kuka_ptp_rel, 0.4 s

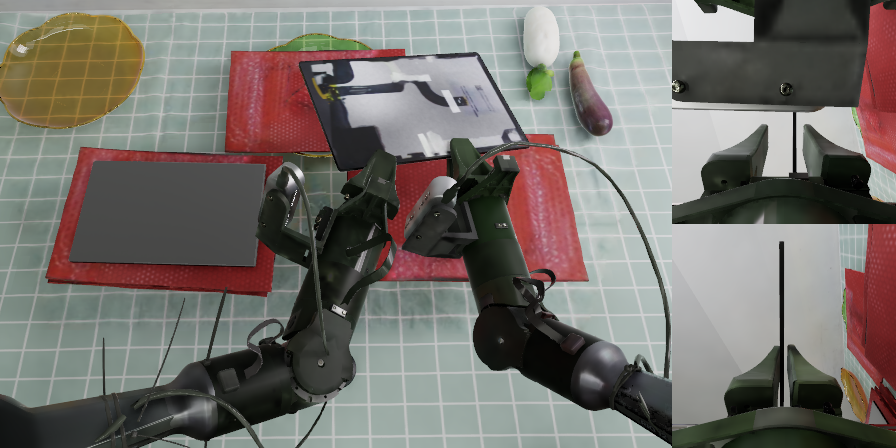R joints 43 83 -36 47 -49 -106, 367 -122 243, 99 16 -6, -9 25 -96, 6. L joints -69 90 -60 -78 -51 -15, 315 -28 285, 94 -30 -13, -5 25 -97, 30. Camera -8 1 813, 45 2 -89, 1 -100 -2

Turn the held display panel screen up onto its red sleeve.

R: PTP_REL {A1 1.00, A2 -0.87, A3 1.13, A4 0.86, A5 -0.96, A6 27.18}
R: GRIP(0.0)
L: PTP_REL {A1 -1.66, A2 -20.51, A3 28.39, A4 21.85, A5 6.29, A6 -21.40}
L: GRIP(31.4)
